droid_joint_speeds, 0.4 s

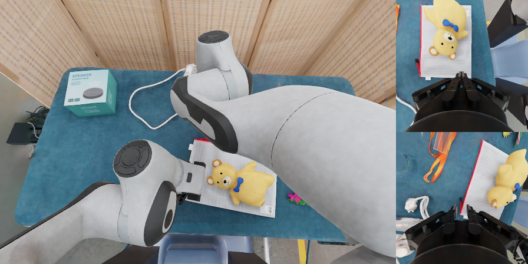R joints 17 28 4 -103 -3 119 57, 565 -50 126, -19 -9 -98, -97 -16 20, 26. L joints -28 -8 -3 -158 -31 153 48, 340 25 128, -3 -25 -97, -99 12 0, 1. Camera 280 -5 754, 36 2 -93, 6 -100 0

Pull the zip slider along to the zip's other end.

[-0.01, 0.00, 0.01, 0.01, -0.01, -0.01, 0.00, 0.69, -0.04, 0.00, 0.04, 0.00, 0.01, 0.01, -0.01, 1.00]
